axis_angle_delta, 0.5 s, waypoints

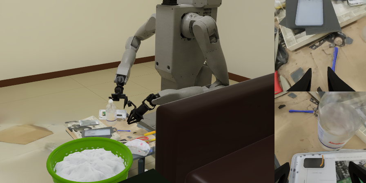R 369 -209 92, 47 60 -65, 79 -61 1, 88. L 425 28 85, 65 -33 -68, -47 -88 -2, 24. Camera 1364 1494 927, -53 -78 -34, -83 56 0

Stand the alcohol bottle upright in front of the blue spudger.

right position: 0.9 -0.8 1.2; rotation: 0.65 -0.61 -0.45 15.7; gripper: 9.0
left position: -0.5 6.6 5.8; rotation: -0.20 -0.46 0.86 11.0; gripper: 2.6
